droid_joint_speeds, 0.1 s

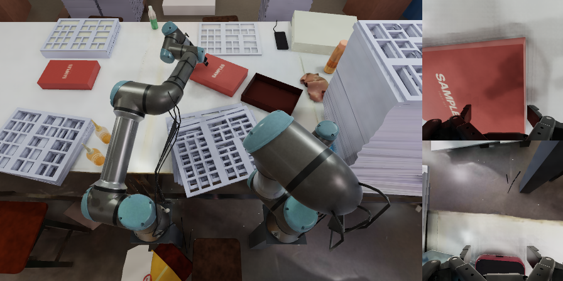R joints 39 -102 154 -149 -95 -55, 265 -435 17, 1 -15 -99, -6 99 -15, 87. L joints 78 -23 34 -118 -118 18, 922 90 54, 16 -51 -85, 60 73 -33, 87. Camera -171 19 984, 51 1 -86, 1 -100 -1

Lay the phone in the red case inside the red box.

[-0.01, 0.02, 0.00, 0.00, 0.00, -0.01, 0.05, 0.00, 0.00, 0.00, 0.00, 0.00, 0.00, 0.00]
